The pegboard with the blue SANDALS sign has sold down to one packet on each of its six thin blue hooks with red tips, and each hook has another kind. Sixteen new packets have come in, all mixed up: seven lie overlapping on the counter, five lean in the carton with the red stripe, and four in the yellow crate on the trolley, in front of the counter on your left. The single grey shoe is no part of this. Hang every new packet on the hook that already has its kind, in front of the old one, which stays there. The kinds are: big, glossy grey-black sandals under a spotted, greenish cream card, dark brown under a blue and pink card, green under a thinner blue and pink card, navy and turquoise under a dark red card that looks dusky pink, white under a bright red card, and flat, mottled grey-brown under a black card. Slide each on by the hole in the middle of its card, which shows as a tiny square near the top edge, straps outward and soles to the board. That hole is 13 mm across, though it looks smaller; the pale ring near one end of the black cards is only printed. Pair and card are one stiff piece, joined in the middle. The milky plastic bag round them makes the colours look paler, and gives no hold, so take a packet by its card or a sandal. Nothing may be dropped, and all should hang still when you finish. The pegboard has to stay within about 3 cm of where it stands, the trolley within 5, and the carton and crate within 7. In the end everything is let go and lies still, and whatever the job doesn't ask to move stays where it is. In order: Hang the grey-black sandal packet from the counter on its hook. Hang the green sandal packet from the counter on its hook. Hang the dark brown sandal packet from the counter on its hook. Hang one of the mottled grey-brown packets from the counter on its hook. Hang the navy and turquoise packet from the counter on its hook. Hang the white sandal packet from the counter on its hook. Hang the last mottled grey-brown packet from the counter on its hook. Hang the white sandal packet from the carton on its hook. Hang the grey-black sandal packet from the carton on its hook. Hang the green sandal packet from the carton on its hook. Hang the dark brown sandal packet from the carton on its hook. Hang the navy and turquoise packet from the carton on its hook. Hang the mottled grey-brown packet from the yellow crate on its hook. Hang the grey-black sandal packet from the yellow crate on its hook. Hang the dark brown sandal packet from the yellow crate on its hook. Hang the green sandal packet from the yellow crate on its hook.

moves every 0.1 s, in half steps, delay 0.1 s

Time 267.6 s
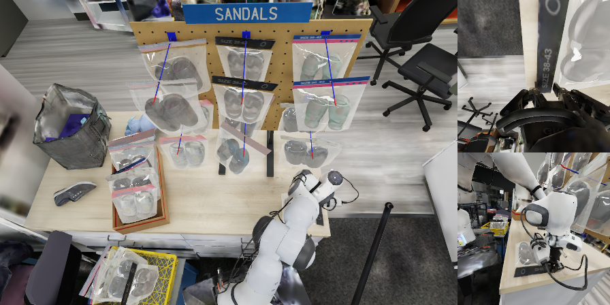C561 R598862386500598519400499505042e531741296

R511512503
R511514501
R509512502
R509512502
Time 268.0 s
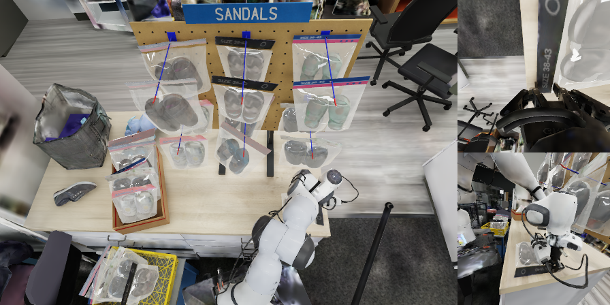C561 R598863387501598518400500505042e530741297

R509512502
R508512500
R506512500
R506512500
R506512500
R506512500
R506512500
R506512500
R506512498
R506512498
R506512498
R506512498
R507502496500500494490
R508494491499500490490
R507472483500500479490
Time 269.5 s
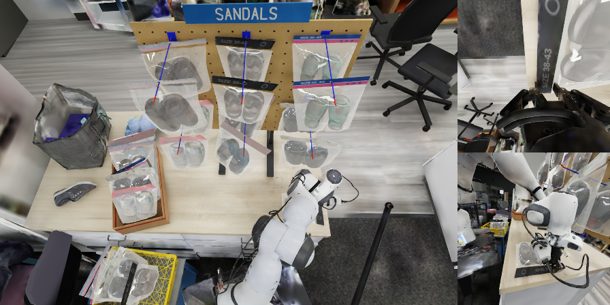C561 R599862387503598518400502505042e530741297

R503450476502500470490
R496420466505500461490
R483394457505500455490
R469378451507498452490
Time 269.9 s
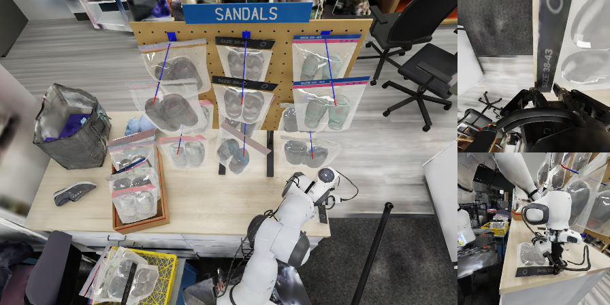C561 R603859387520596517402519505042e525739297

R455374449507498454490
R442378446508500456490
R436384446509500460490
R433400451509500466490
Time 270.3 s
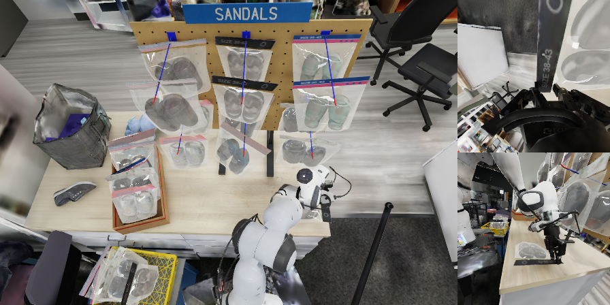C561 R603842384549585519413549504042e512731292

R434416453508500472490
R445444456507502481490
R456464459503504491490
R470484463
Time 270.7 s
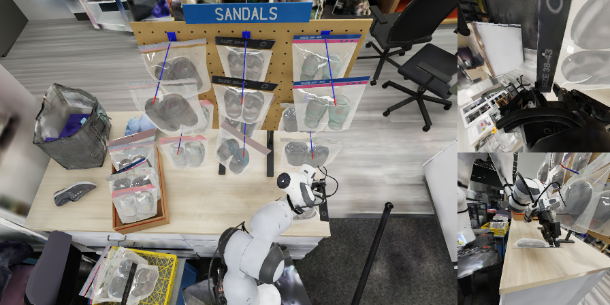C561 R596828382565572523425566505042e502725284

R480496466499504504490
R487500470500504506490
R489504470498502509490
R488504472498502509490
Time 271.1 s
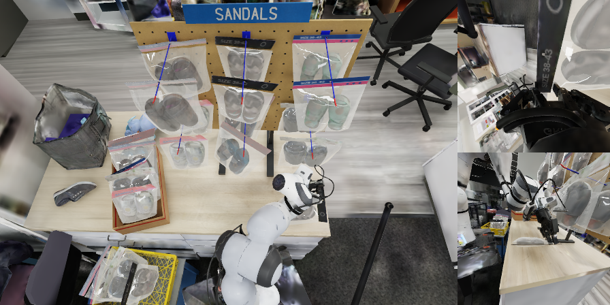C561 R595826381568570523427568506042e501724282

R486504475498502509490
R487500479498502509490
R488496487500500508490
R492492494502500508490
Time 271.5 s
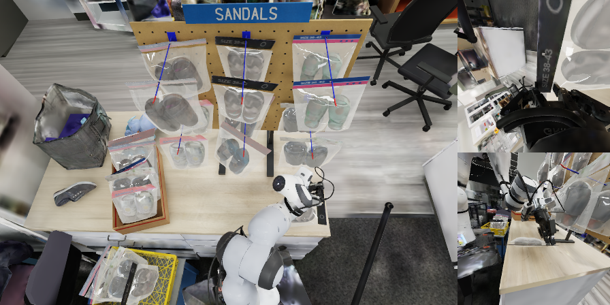C561 R594828378567572521426567507042e502723280

R494492500
R497494503
R499496504
R501500504
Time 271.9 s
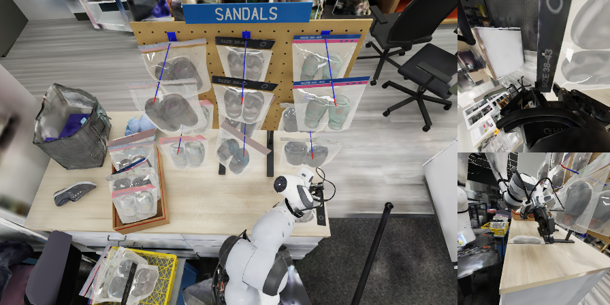C561 R593827377564573522424565507042e504722276

R501502504
R503504503
R505502503
R507502502
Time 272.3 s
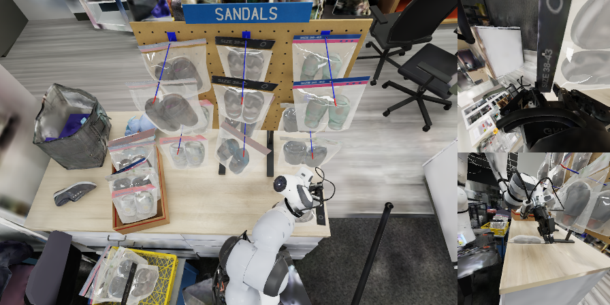C561 R592826377564574522424564507042e504722276

R507502502
R507502502
R505500503
R504500505
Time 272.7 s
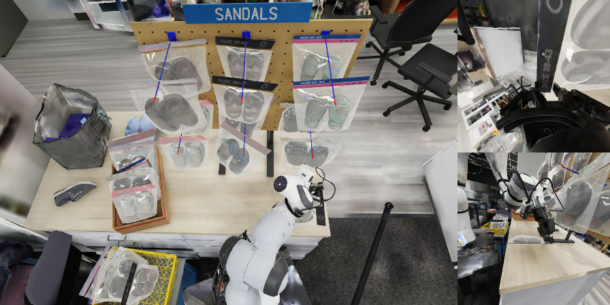C561 R593827377564574521424564507042e504722276

R504498505
R502496506
R501496504
hold
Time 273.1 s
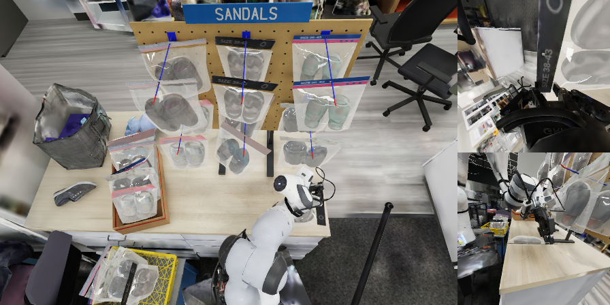C561 R593827377565573521424565507042e504722277

hold
hold
hold
hold
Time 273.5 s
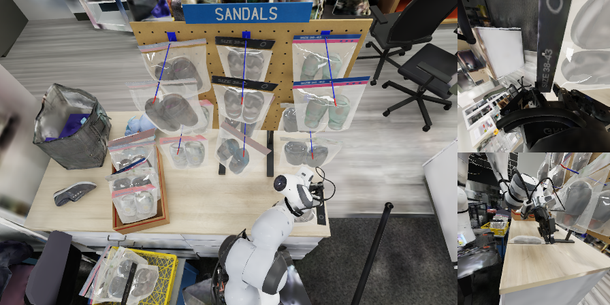C561 R593827378565573521424565507042e504722277

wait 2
R506506498501498502490
R512512498502498506490
R529528498500498515490
R541540496500498521490
R557554495500498527490
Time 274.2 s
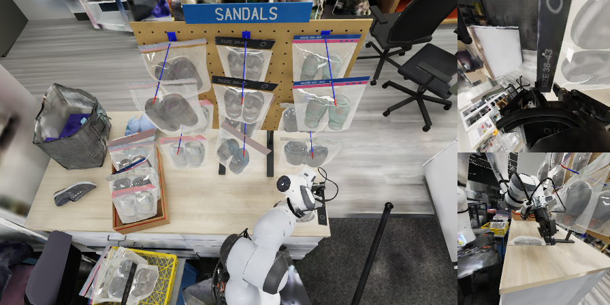C561 R595828378561576523421561507042e505723278

R568562498500498529490
R553550503500498521490
R554554507501498523490
R551560510500498527490
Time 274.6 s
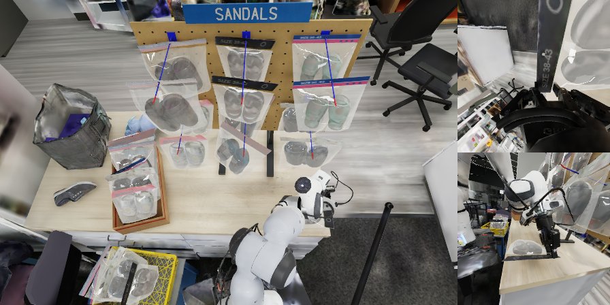C561 R605836376549584523413548508042e513726283

R537550512500498521490
R544558508499498525490
R546568507498498530490
R547578509498498536490
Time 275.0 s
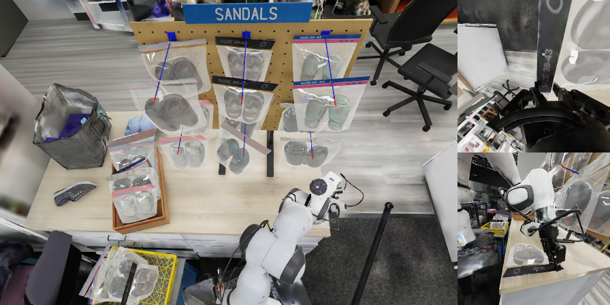C561 R612843377537589526407537508042e522730286

R548578508498498536490
R537568512498498530490
R525562513498498528490
R513556517497498524490
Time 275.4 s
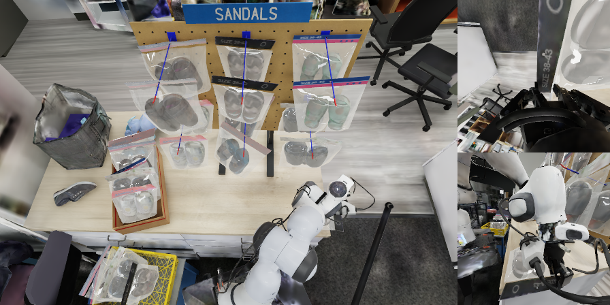C561 R619851376525593526403524508042e531735288

R505552515499498523490
R504546513498498521490
R498536509498498515490
R497532505498498513490
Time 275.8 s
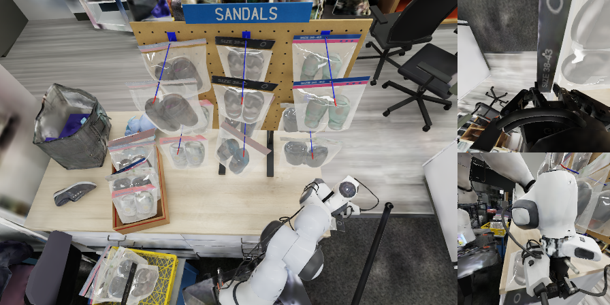C561 R622856378517595527402516507042e537739290

R493530504498498513490
R491532505498500515490
R492534502499500517490
R490532503498500515490
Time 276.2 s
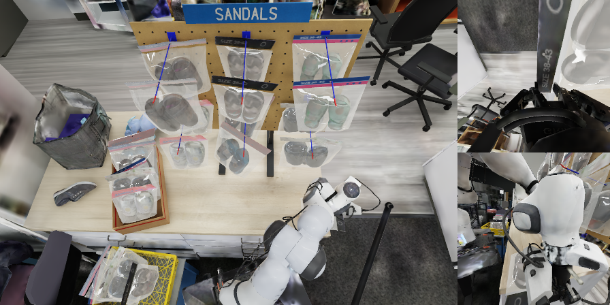C561 R623858378513595527401512506042e540741290

R490532501498500513490
R488526502497500511515
R486522502497500509515
R486518502496498507515
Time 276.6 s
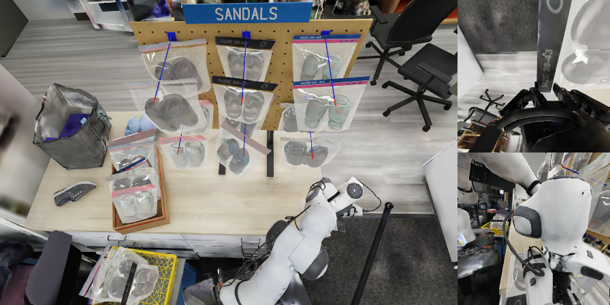C561 R624860378510596528401509507045e542743291

R485518500498500507509
R485520498496500507500
R482522497496500507500
R487518498498500507500
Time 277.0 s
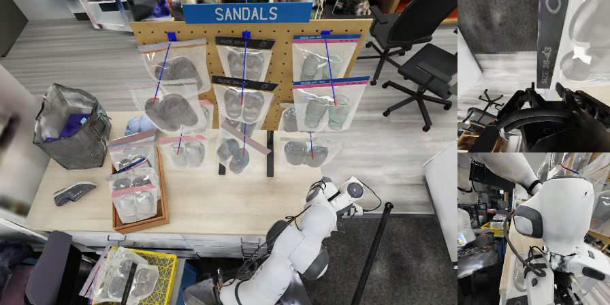C561 R624861379509596527400508506057e542743291

R492512500
R496506501
hold
hold
